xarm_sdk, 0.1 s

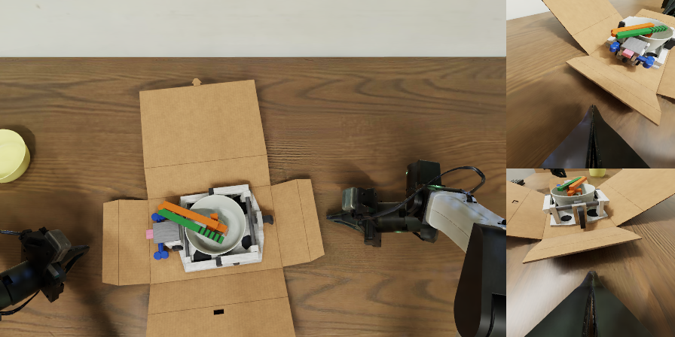R 359 -159 22, 11 86 -50, 99 -13 -1, 0. L 286 335 39, 57 -60 -56, -70 -71 6, 0. Camera 151 3 818, 37 0 -93, 1 -100 0
right.set_servo_cartesian([358.7, -159.5, 21.6, -179.1, -59.7, 81.7])
right.set_gripper_position(0)
left.set_servo_cartesian([286.1, 334.8, 38.7, 174.1, -55.7, -39.4])
left.set_gripper_position(0)

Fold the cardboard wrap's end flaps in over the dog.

right.set_servo_cartesian([358.6, -159.4, 21.6, -179.0, -59.8, 81.6])
left.set_servo_cartesian([293.0, 336.6, 40.2, 181.3, -59.6, -46.5])
